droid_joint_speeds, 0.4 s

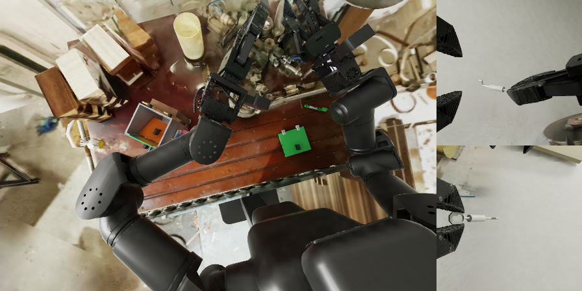R joints -17 -28 13 -122 -19 27 0, 622 -140 321, 92 38 10, 34 -90 27, 17. L joints -75 47 -90 -123 -42 42 -4, 579 -31 366, 79 -60 14, 30 18 -93, 49. Camera 288 136 700, 1 1 -100, -25 -97 -1

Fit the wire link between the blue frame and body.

[-0.31, 0.25, 0.25, -0.56, 0.04, 1.18, -0.46, 1.00, 0.00, 0.00, 0.00, 0.00, 0.00, 0.00, 0.00, 0.47]
